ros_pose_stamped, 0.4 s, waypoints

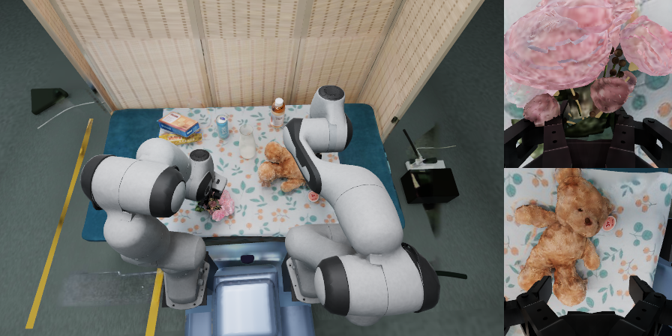R 332 -247 307, 2 0 -100, -100 -2 -2, 85. L 269 167 35, -14 5 -99, -94 32 15, 42. Camera -199 -22 1200, 48 -1 -88, -4 -100 -1
right_pose: {position: {x: 0.3317, y: -0.2472, z: 0.3068}, orientation: {x: -0.713, y: 0.702, z: -0.006, w: 0.006}}
right_gripper: {position: 0.0850}
left_pose: {position: {x: 0.2694, y: 0.1673, z: 0.0346}, orientation: {x: 0.580, y: -0.811, z: -0.061, w: 0.044}}
left_gripper: {position: 0.0422}

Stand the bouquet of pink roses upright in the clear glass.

left_pose: {position: {x: 0.2713, y: 0.1663, z: 0.0474}, orientation: {x: 0.581, y: -0.810, z: -0.063, w: 0.043}}
left_gripper: {position: 0.0023}
